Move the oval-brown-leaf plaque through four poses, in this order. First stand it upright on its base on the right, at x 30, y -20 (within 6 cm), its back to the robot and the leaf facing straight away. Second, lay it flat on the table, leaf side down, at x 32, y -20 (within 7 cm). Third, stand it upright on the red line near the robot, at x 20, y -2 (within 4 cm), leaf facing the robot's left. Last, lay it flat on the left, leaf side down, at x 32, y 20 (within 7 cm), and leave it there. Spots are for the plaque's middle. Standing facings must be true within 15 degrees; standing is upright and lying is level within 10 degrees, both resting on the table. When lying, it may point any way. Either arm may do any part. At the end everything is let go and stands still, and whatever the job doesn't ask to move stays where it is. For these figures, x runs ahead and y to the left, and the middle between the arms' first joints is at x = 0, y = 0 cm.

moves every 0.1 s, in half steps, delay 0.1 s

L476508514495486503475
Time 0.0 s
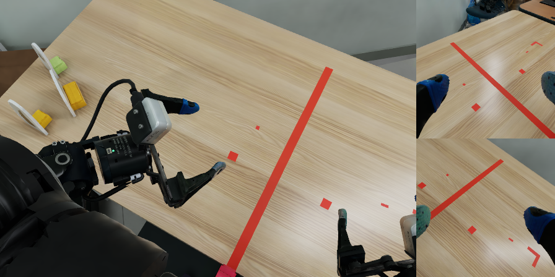C565 R559611276496544590597479514095e540583180 L503608302591523535536499407095e422580243

L452514529491472505475
L439518534490464506487
L439518534488464507500
L440520531488464507500e500486479
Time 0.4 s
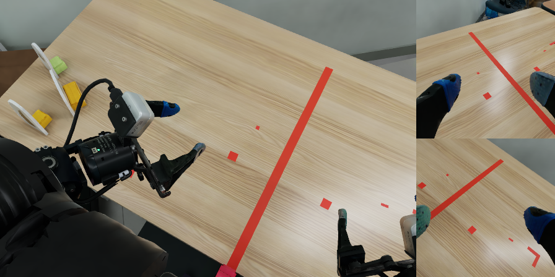C565 R559611276496544590597479514095e540583180 L492611308580529552556494418071e422577238

L441516533490464506500
L440518531488466507500
L441516533490466506500
L441516533490464506500
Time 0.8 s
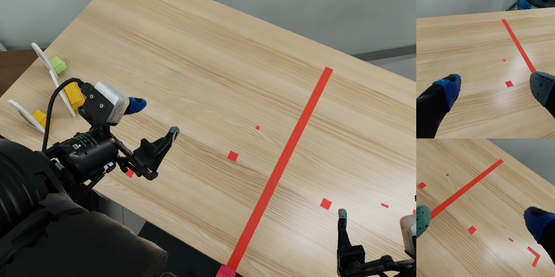C565 R559611276496544590597479514095e540583180 L481615315565536566573491433071e423576235

L440518531488464507500
L441516533490466506500
L441514538491466505500
L441514538491464505500
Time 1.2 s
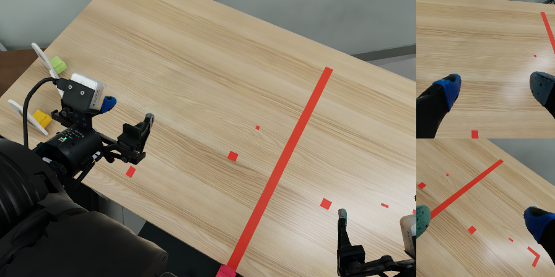C565 R559611276496544590597479514095e540583180 L469619321545546577589490455071e426578233

L443512537491464505500
L443512537491464505500
L441512538491464505500
L443512537491466505500
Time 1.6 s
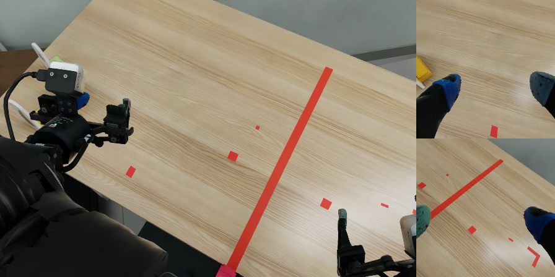C565 R559611276496544590597479514095e540583180 L456623328521554582598492480071e428582235

L444512538491466505500
L444512538491466505500
L442510539491466505500
L441510538491464508500
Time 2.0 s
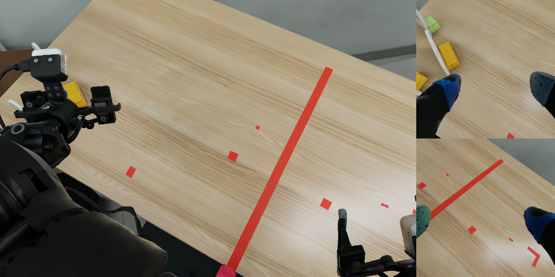C565 R559611276496544590597479514095e540583180 L443627335498561579600494506071e430587241

L441510538491464508500
L468504525497482504500
L473504522497484504500
L467508523493480504500e523522533
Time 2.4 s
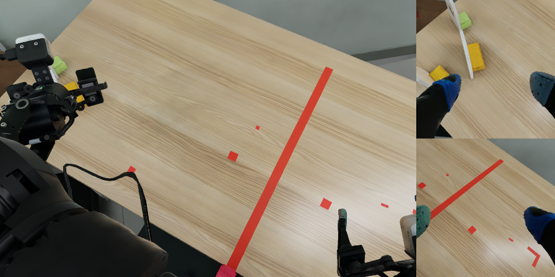C565 R559611276496544590597479514095e540583180 L433630340480565573596499527071e432591249

L467506528495480503500e528524534
L482502517500488500500
L485502511498490501500
L481502511497488502500
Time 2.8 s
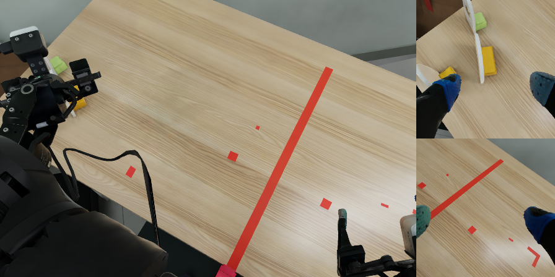C565 R559611276496544590597479514095e540583180 L427632343470568567592503538071e436594255

L483500514497488504500e525514520
L487498514499492503500e530516517
L492502511499492498500
L487500510500492500500
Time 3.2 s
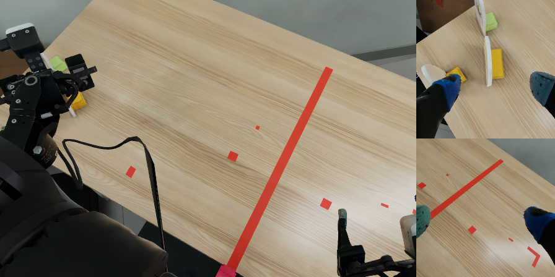C565 R559611276496544590597479514095e540583180 L424633345465569564590505544071e439596258

L487500510498492501500
L485498511499492503500e523510517
L491494509e522510511
L502498503
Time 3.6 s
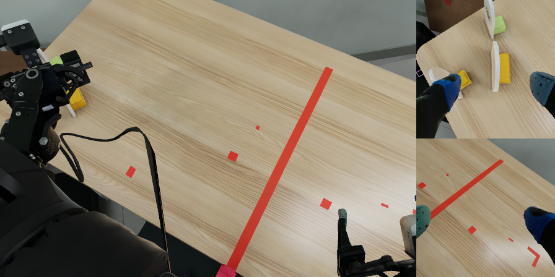C565 R559611276496544590597479514095e540583180 L421633347461569561587507548071e441597260

L499496503
L502496503
L502496503
hold
hold
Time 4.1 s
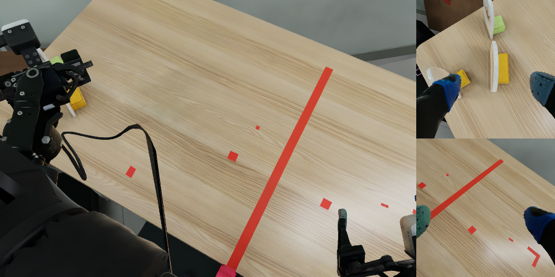C565 R559611276496544590597479514095e540583180 L422633347461569561587506549071e443597261

hold
L496528509
L492552514500502500500
L494562510
L498538505
L502530503
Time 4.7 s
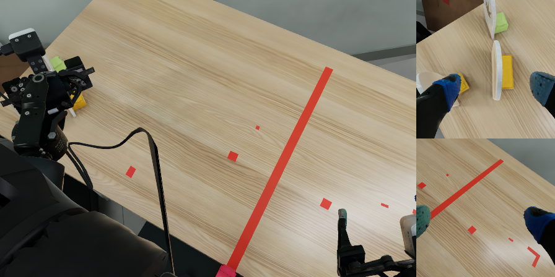C565 R559611276496544590597479514095e540583180 L420641349460569561587507549071e444598263

L500528504
L503532501
L503526501
L504522503
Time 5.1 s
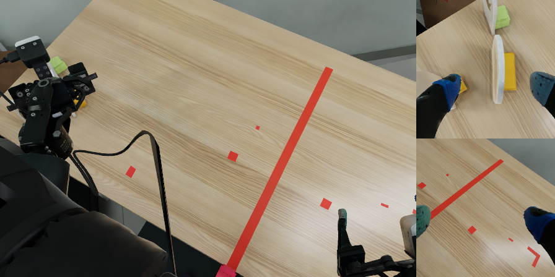C565 R559611276496544590597479514095e540583180 L419646350460569561587507549071e446598265

L504520503
L503518501
L503516501
L503516501
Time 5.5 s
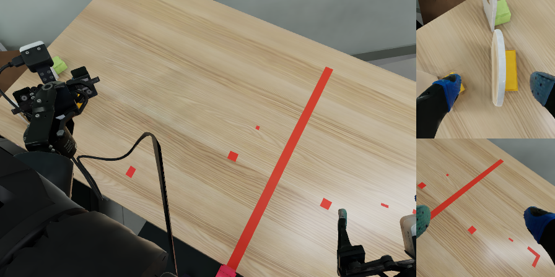C565 R559611276496544590597479514095e540583180 L419650350460569561587507549071e447598266

L504512503
L503506501
hold
hold
